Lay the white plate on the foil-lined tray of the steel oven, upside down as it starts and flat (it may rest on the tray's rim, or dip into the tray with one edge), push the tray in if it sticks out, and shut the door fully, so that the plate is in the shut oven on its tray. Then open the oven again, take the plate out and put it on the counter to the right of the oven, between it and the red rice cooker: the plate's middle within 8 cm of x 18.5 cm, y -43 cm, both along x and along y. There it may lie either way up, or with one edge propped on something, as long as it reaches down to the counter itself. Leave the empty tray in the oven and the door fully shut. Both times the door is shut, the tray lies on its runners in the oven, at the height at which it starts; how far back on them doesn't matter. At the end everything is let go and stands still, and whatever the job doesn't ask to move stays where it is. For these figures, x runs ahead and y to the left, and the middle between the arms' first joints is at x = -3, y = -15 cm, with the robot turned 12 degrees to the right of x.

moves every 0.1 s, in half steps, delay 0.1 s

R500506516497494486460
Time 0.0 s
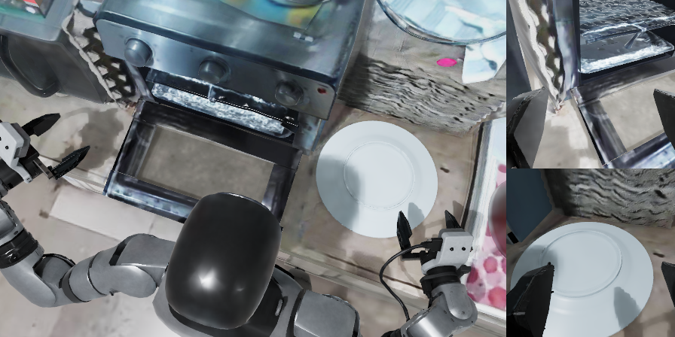C574 R581707287494532595600509504080e552708219 L426685321570524567570495429080e419693256

R498512533492486473460
R499516546489482464462
R497518548489482462481
R497520548489482462492
R499518548489482462500
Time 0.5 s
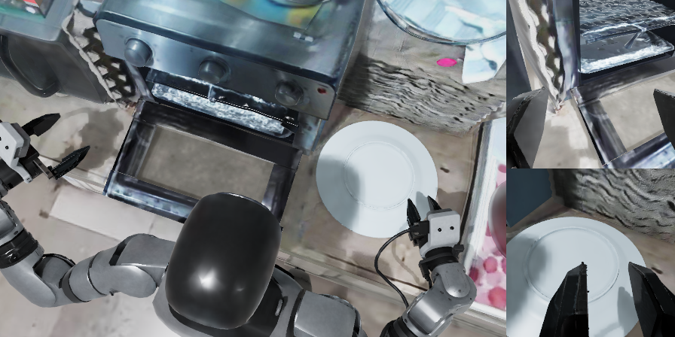C574 R580709295490539592598489515029e556707222 L426685321570524567570495429080e419693256

R499518546489482462500
R499518546489482462500
R499520546489482462500
R501518547489482462500
R501518547489482462500
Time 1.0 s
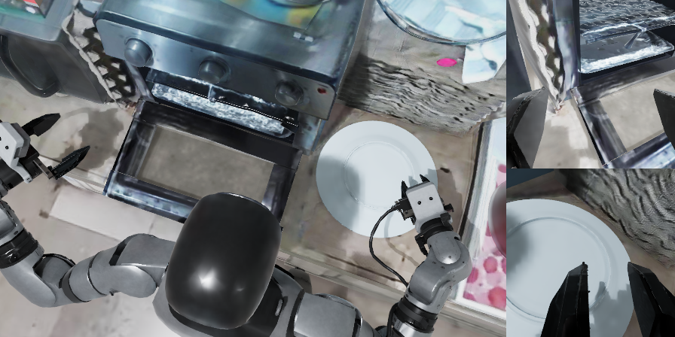C574 R579713305490549587588464531028e562704228 L426685321570524567570495429080e419693256

R501516547489482462500
R501518547490482459500
R503518547490482459500
R503518547490482459500
R503518549488482460500
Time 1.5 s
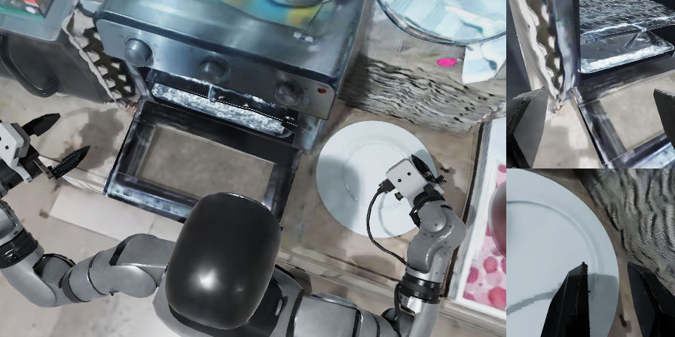C574 R579717315493558581569444547028e567700236 L426685321570524567570495429080e419693256

R503518549490484459500
R505520548490484459500
R505522548490482459500
R506522550490482459500
R507522548491484463500
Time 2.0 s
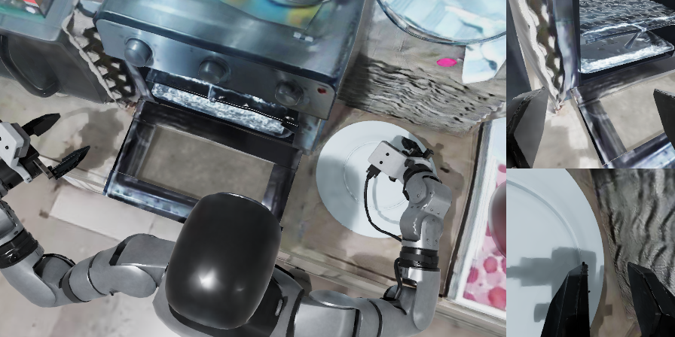C574 R579722326499566575543433560028e569697247 L426685321570524567570495429080e419693256

R506520544493486469500
R504516536493488473500
R506506523498494482500
R505502521501496485500
R502496524501496487500
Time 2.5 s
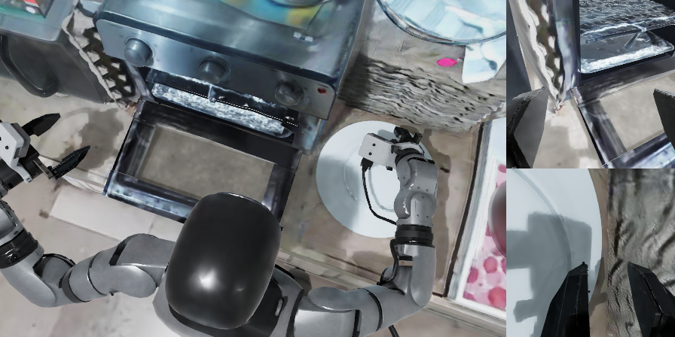C574 R579728333505571570523431568028e568696255 L426685321570524567570495429080e419693256

R502494526501494487500
R504494524501494487500
R504494524501494487500
R502494524501494487500
R501492522502496489500
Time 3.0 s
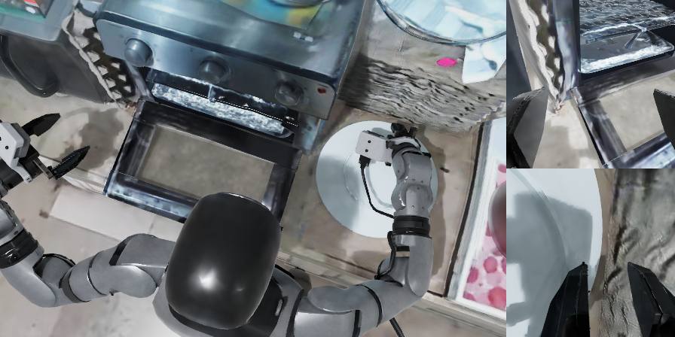C574 R579730336508572569515431571028e567695259 L426685321570524567570495429080e419693256

R502490516504498493500
R501484514505500495500
R501482512
R501482512
R499482513
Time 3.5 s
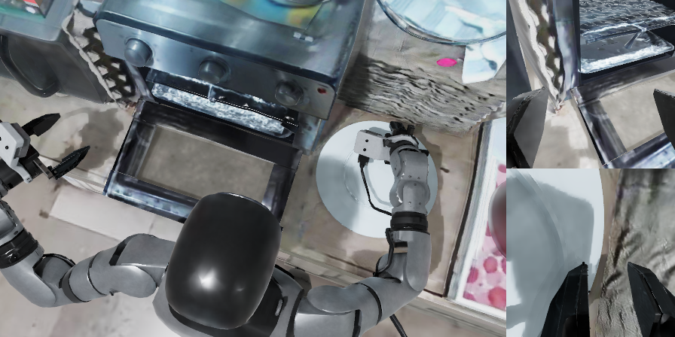C574 R579731337510572568511431571028e567695260 L426685321570524567570495429080e419693256

R499482513
R500486508
R501490506
R501494504
R500496502
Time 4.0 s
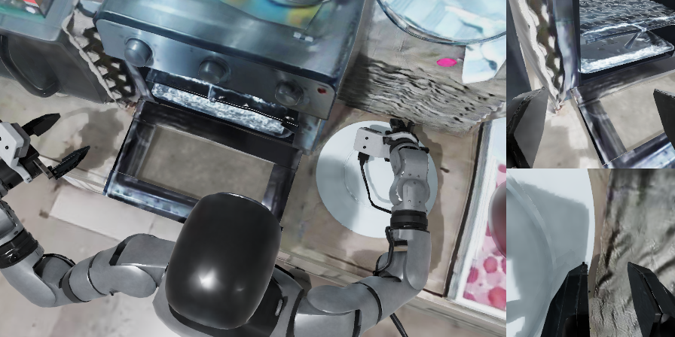C574 R579729338510571570510430570028e566695261 L426685321570524567570495429080e419693256

hold
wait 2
R502518500
R504536501
R505542497500498502500
R504540493
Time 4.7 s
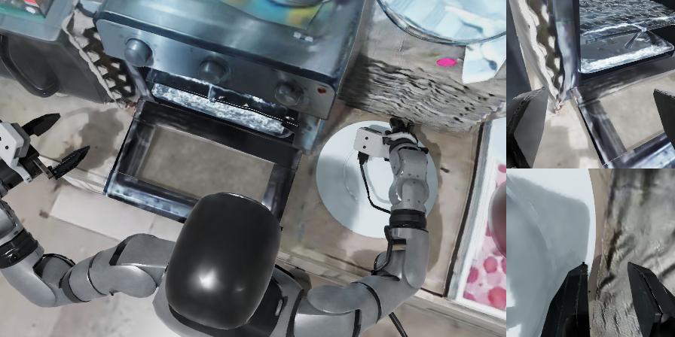C574 R580731339510570571511428569028e566695260 L426685321570524567570495429080e419693256

R492530465
R483526436494500499500
R469524415490500500500
R468524409488500503500
R466526407488500503500
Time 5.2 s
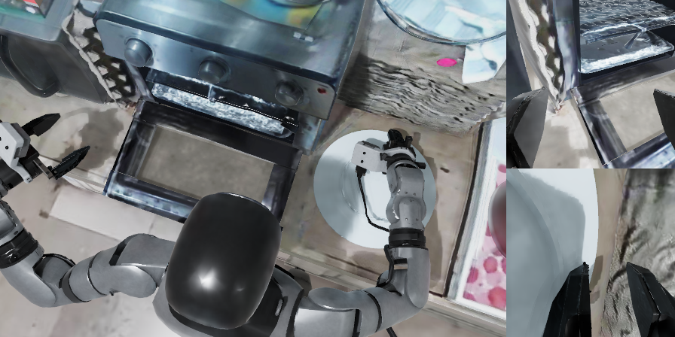C574 R578732332511566575510425565027e567698252 L426685321570524567570495429080e419693256

R467526405488500503500
R467526403488500503500
R468526403486500503500
R467528403487500505500
R468528401487500505500
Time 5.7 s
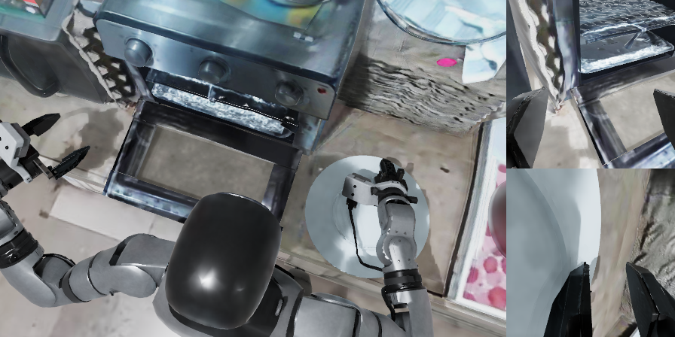C574 R572731315511565575509424564026e567698234 L426685321570524567570495429080e419693256

R468528401486500503500
R468528399486500503500
R469528405486500503500
R473530412484500504500
R480530435484500504500
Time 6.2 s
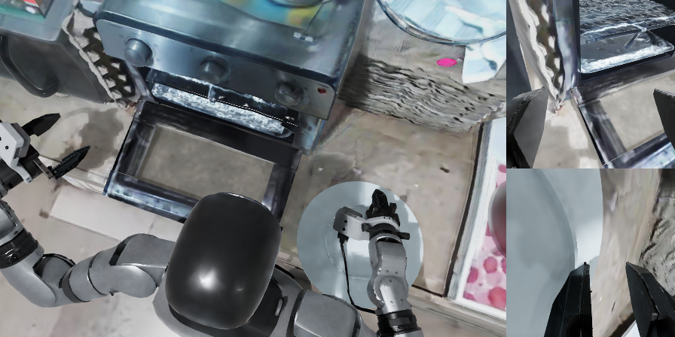C574 R567730299512564576509423563026e565695219 L426685321570524567570495429080e419693256

R484524452483500506500
R489520462483500506500
R490488465485500506500
R493458473487502505500
R494462483493502504500
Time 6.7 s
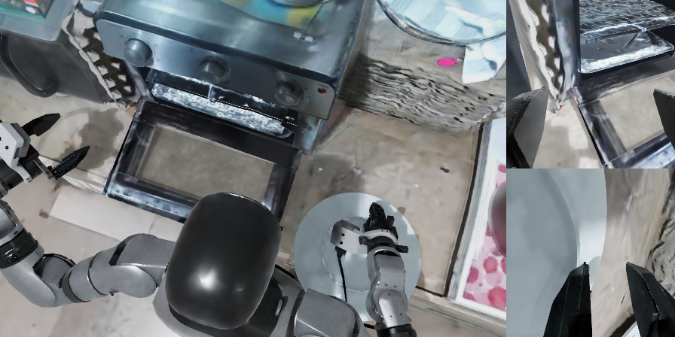C574 R565729292511568572509427568027e563691214 L426685321570524567570495429080e419693256

R496480493
R497504488
R497510488495500503500
R497512488495500503500
R497512488494500501500
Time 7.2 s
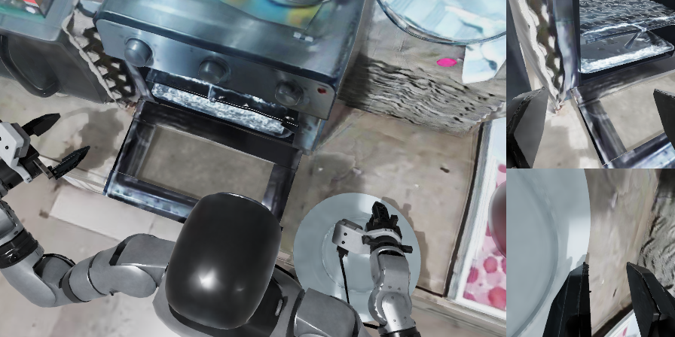C574 R565724291510568572510427568027e564688213 L426685321570524567570495429080e419693256

R500508492
R499506494
R497504497
R498502499
hold
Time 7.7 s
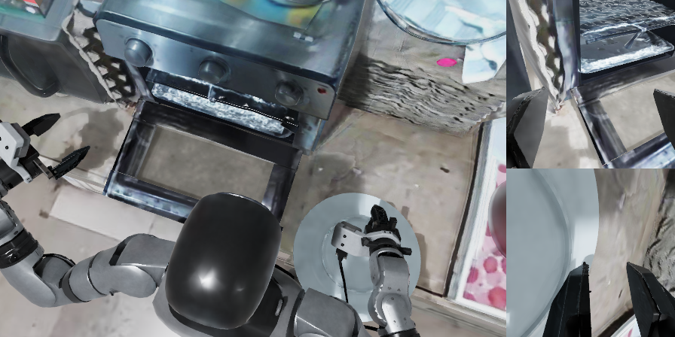C574 R565725290510570571510429569027e564688212 L426685321570524567570495429080e419693256

hold
hold
R493500471506500501511
R488500441512500499511
R485492428520500497506
R492482465519498493500
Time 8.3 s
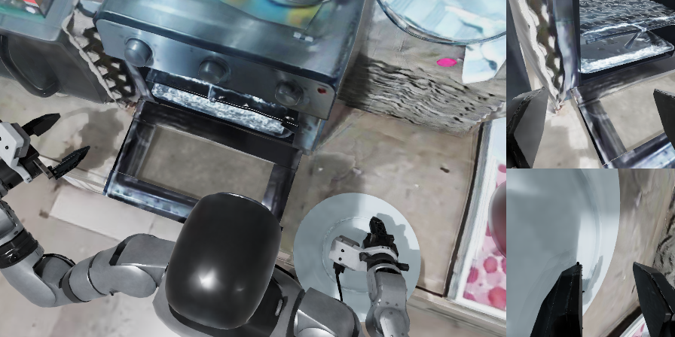C574 R563727282510569571513428568037e559684206 L426685321570524567570495429080e419693256

R489482464519496493500
R486486450519496495500
R482496424518498498500e423450453
R489494455516498496500e446474472
R486496452516498496500
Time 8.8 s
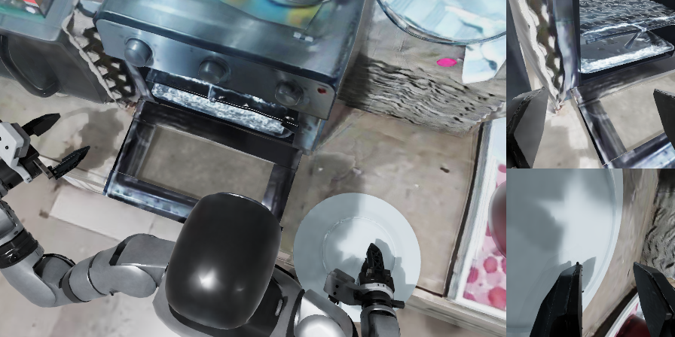C574 R561725270512559580510419558037e546674195 L426685321570524567570495429080e419693256

R484496440516498496500
R482502416514500499500
R487500446510498500500
R486502444512500499500
R484502434516502500500
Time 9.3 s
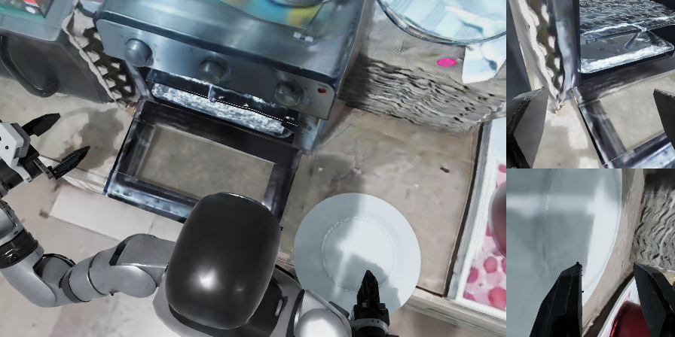C574 R558724258512549586506413549037e537668192 L426685321570524567570495429080e419693256

R482508416516502500500
R480514414521502501500
R479518411525504500500
R481520428518506500500
R479524429522506499500
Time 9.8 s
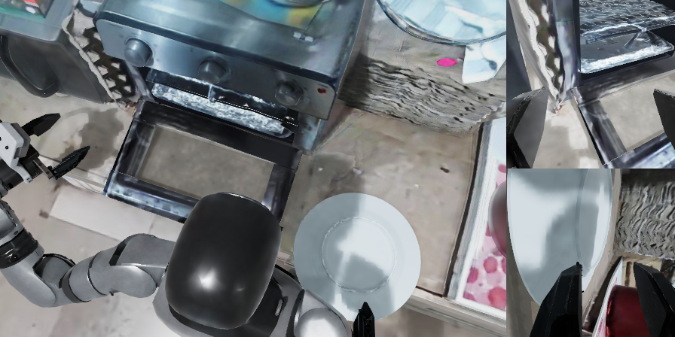C574 R555726243514532594504405531037e532670191 L426685321570524567570495429080e419693256

R478526427529506499500
R482544441527506500500
R484554459521504501500
R490548492515504503500
R493540514509502502500
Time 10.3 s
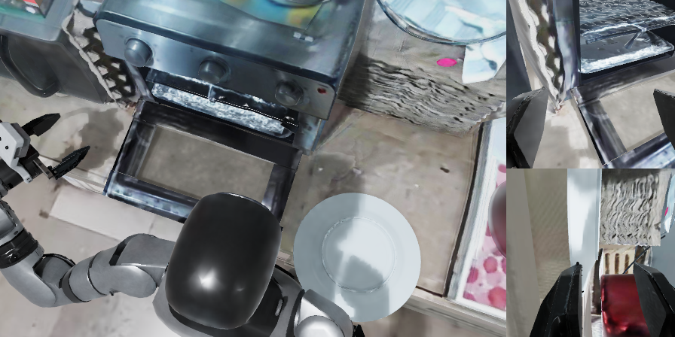C574 R554733236517507598501400507037e532684193 L426685321570524567570495429080e419693256

R498522535
R500512543501502504500
R500504543
R502502526
R503500520501504504500
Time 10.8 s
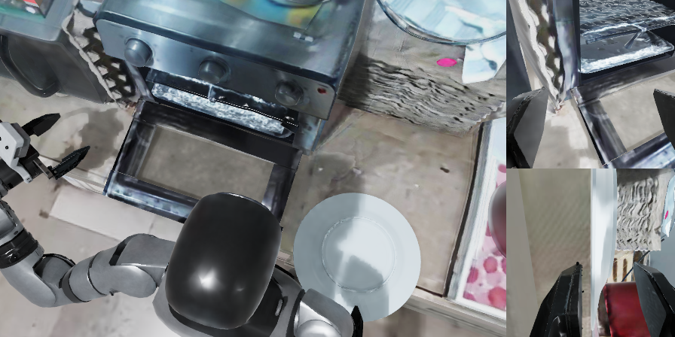C574 R554736246515503599500400503037e532691196 L426685321570524567570495429080e419693256

R502502518
R503502520
R501502514500504502500
R501502512
R500504510
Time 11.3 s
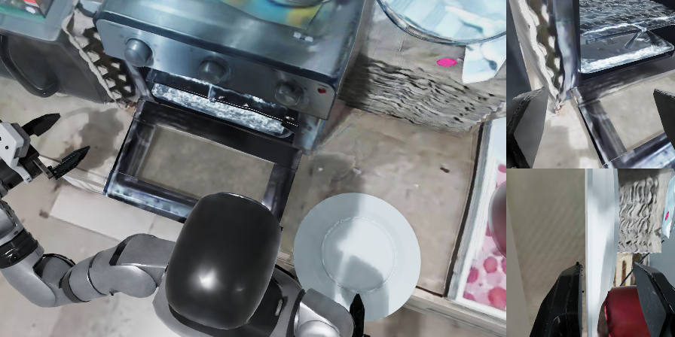C574 R555736251516501599500400501037e533692197 L426685321570524567570495429080e419693256

R500504510
R500502510
R499502506501504504500
hold
R499504496
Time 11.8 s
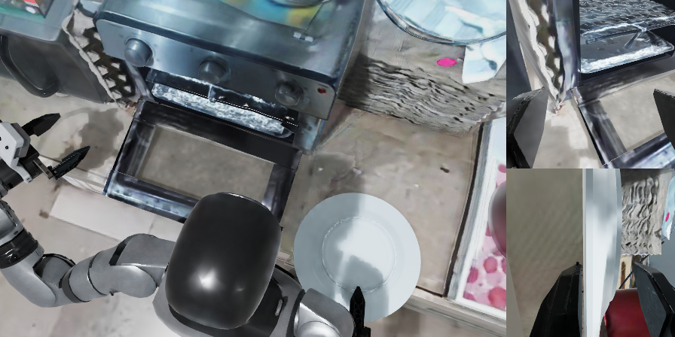C574 R556735254516500599500400500037e533693197 L426685321570524567570495429080e419693256

R498506492
R498506492
R497504495
R497502497
R497500497
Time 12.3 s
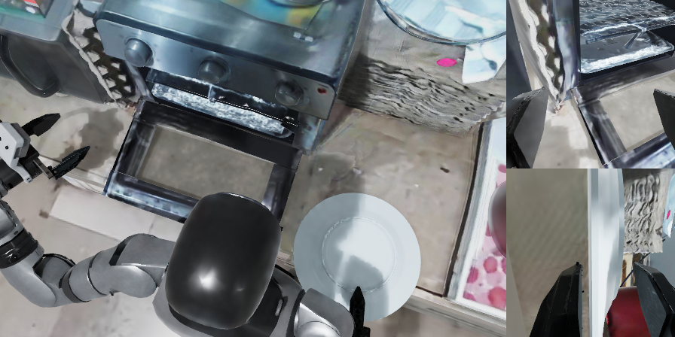C574 R556736254517500599501400500037e532693197 L426685321570524567570495429080e419693256

hold
hold
hold
hold
R500500500500500500463
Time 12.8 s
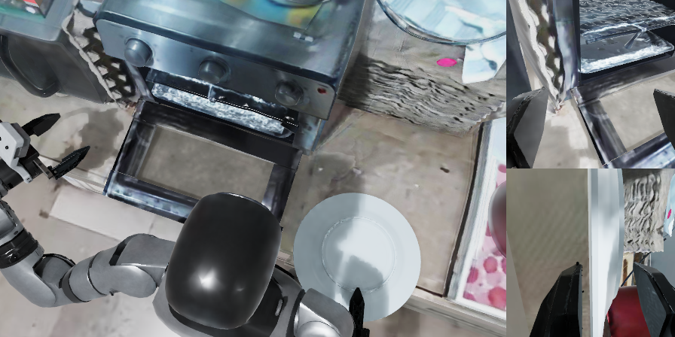C574 R555736254517501598502400501037e532693197 L426685321570524567570495429080e419693256

R500500500500500500463
R500500500500500500477
R500500500500500500480
R500500500500500500480
R500500500500500500480
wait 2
R504470501504494499490
R506440501505488497490
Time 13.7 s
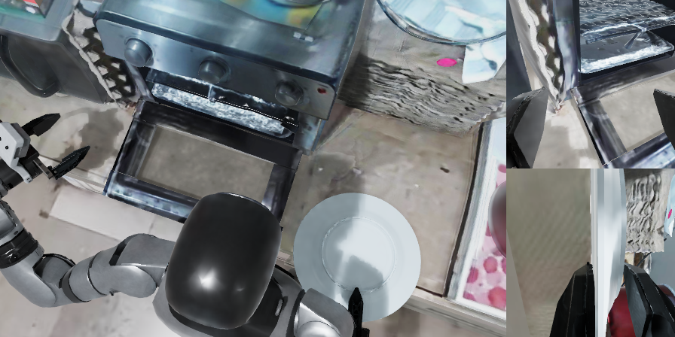C574 R555736254517501598502400501021e532692197 L426685321570524567570495429080e419693256

R509416504510484498490
R513402509516484496490
R511430512516488496490
R509460510512496497490
R506480507510500498490
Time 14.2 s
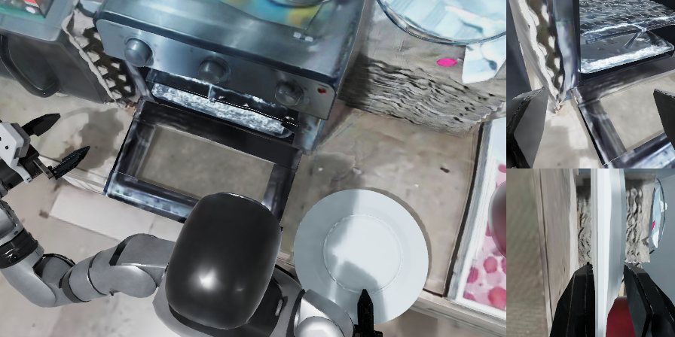C574 R556724253507501600501400501021e536683193 L426685321570524567570495429080e419693256

R506484507508500498490
R505486505508500498490
R505486505508500498490
R503488503506500499490
R503492503
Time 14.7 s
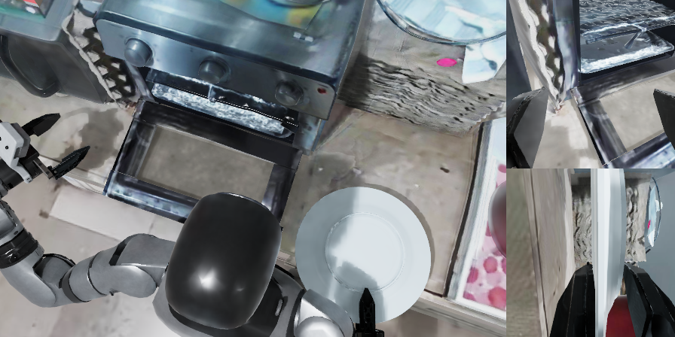C574 R557722253507498600500400498021e536683193 L426685321570524567570495429080e419693256

R500496502
hold
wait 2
R502494508507486494490
R503488514512472491490
R491488521513462485490
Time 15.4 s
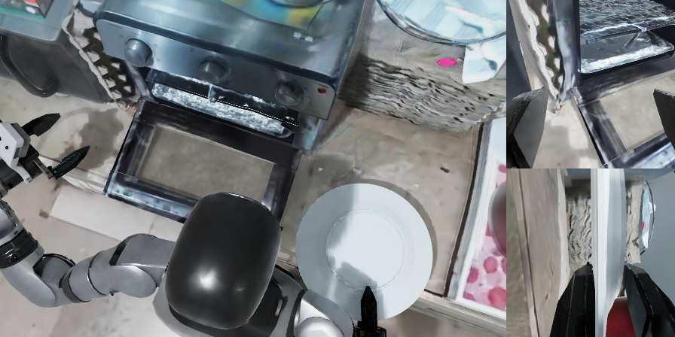C574 R557720255503494600499400494021e538684194 L426685321570524567570495429080e419693256

R476492522508462484490
R463492527508462482490
R458492531507460480490
R454494532509460477490
R453504534504462474485
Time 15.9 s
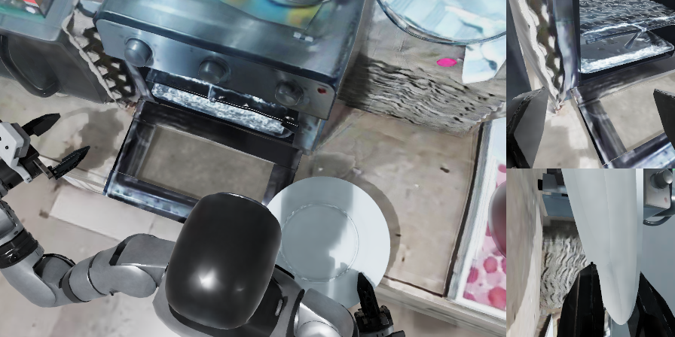C574 R552716262472484595489402481014e547687198 L426685321570524567570495429080e419693256

R456500533506464474488
R455498534506464474488
R451500536504464474488
R447502537504464474490
R442506541503462477490
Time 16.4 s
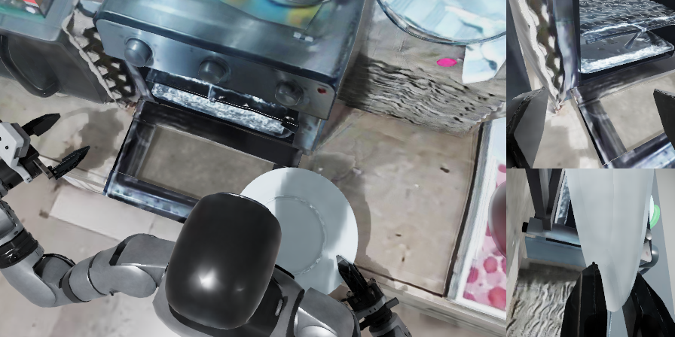C574 R542713270444483581481407467013e553689203 L426685321570524567570495429080e419693256

R438508544501460477490
R433510545495462481490e548512554
R431512545492464483490e545512561
R448512533491476490490
R449508537490482494490
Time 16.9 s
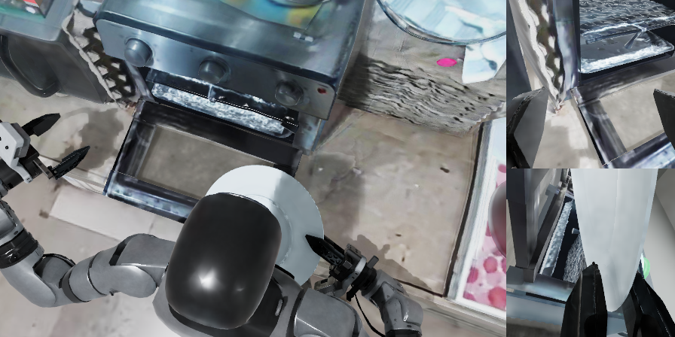C574 R528713280420491559480411460013e562693214 L426685321570524567570495429080e419693256

R444506542486480493490
R446504542488482493490
R446504542487490497490
R443502546485496499490
R449498545487498499490
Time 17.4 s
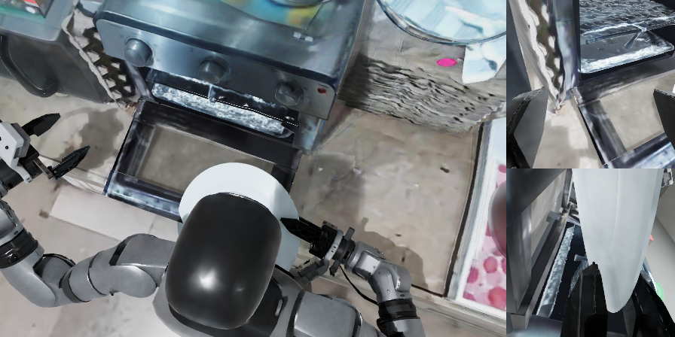C574 R517713289413498549483408464013e564699225 L426685321570524567570495429080e419693256

R450494549486504501490
R447492554484512504490
R453490552489514505490
R458488557488520509490
R459486568486524512490
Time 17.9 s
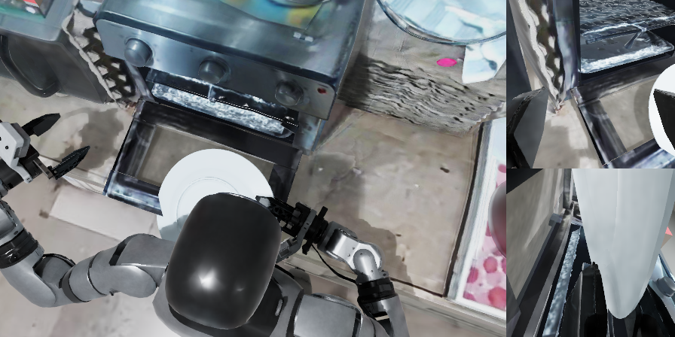C574 R505712298415500553484405475013e560707233 L426685321570524567570495429080e419693256

R467486561490522511490
R474486564489526513490
R473488568485530516490
R478484579484538518490
R484482578483538516490
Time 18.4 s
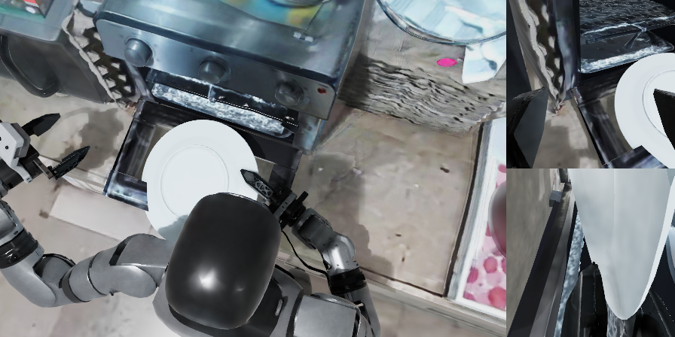C574 R499711311428499569490401489013e550714238 L426685321570524567570495429080e419693256

R489488550490524509490e469512526 Le500500500
R496492550491526506490
R493494530494514501490e489502521 Le500500500
R493488520499508502490e496500517 Le500500500
R492484525499510504490
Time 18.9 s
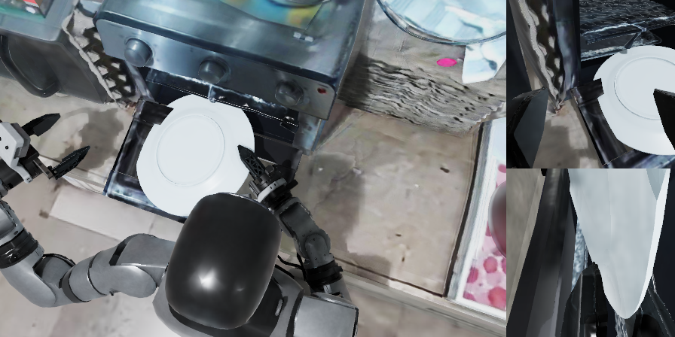C574 R498711321443502582496400500013e542717242 L426685321570524567570495429080e419693256

R489484521499508504490e490502519 Le500500500
R492484525499512504490
R491482514504506501490e498498519 Le500500500
R490484511e506498517 Le500500500
R490486519500508500490
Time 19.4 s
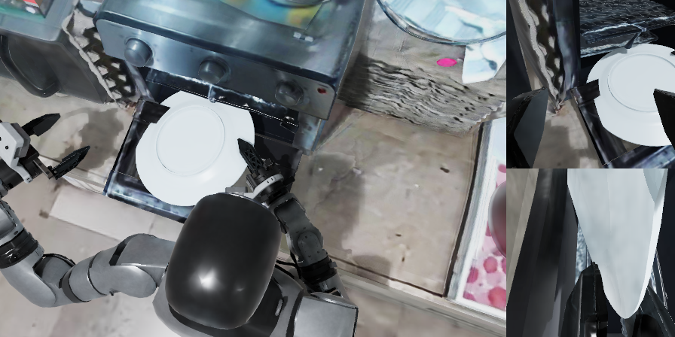C574 R498711324448503585499400503013e541717244 L426685321570524567570495429080e419693256

R492486518499508502490e492500518 Le500500500
R495488515500506500490e500498518 Le500500500
R498486519502510500490
R498488517500510500490e496498519 Le500500500
R502488524498514500490
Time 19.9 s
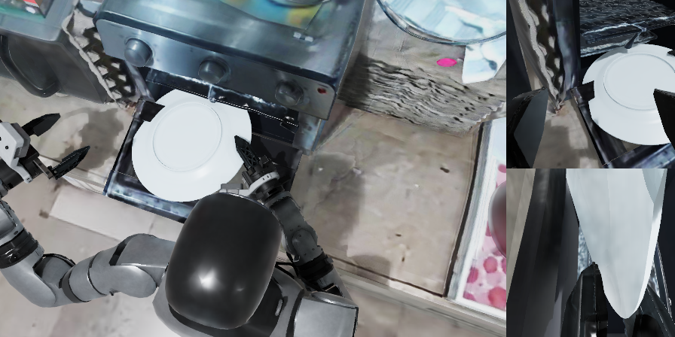C574 R496711326451504587501400505013e541717246 L426685321570524567570495429080e419693256

R502486524500514500490
R501486520500512500490e490500519 Le500500500
R499486521501510498490
R499486521501510498490e495498522 Le500500500
R499492523500512498490
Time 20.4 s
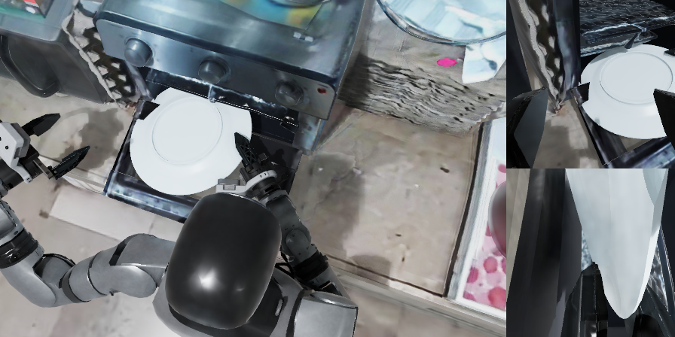C574 R496712327455506589503400508013e540717247 L426685321570524567570495429080e419693256

R500500500500500500490
R500500500
R500498502
R497494503
R496494501
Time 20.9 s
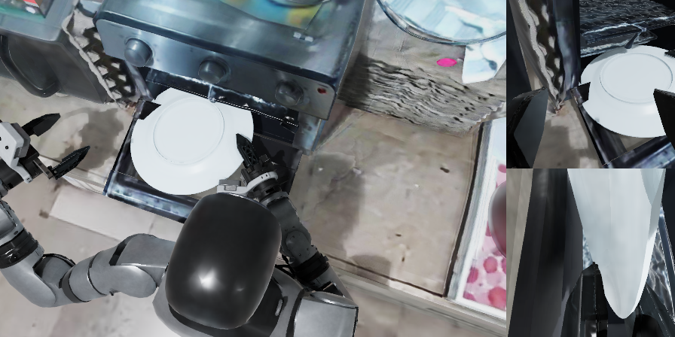C574 R497713327456505590504400508013e541717247 L426685321570524567570495429080e419693256

R497494503
R495492503
R504494491 L520524506492502510460
R513496478500500498490 L539546509484504520460
R511496479 L537544508484504518460
R511496477 L537548508482504521460e495486489
